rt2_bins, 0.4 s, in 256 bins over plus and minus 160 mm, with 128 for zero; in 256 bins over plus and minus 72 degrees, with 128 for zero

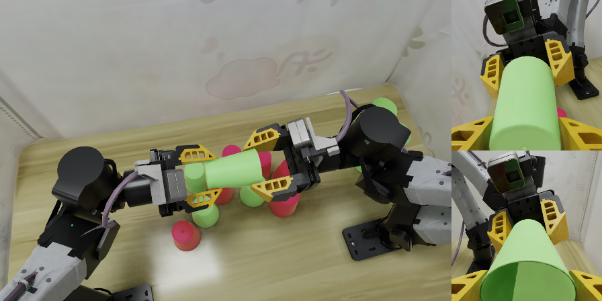R 149 -27 232, 6 100 4, 100 -6 1, 58. L 154 41 233, -6 -100 -5, -96 7 -28, 44. Camera -5 61 713, 37 -10 -92, -25 -97 0

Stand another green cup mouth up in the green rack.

0 153 125 122 115 125 118 126 130 155 127 131 134 133 65
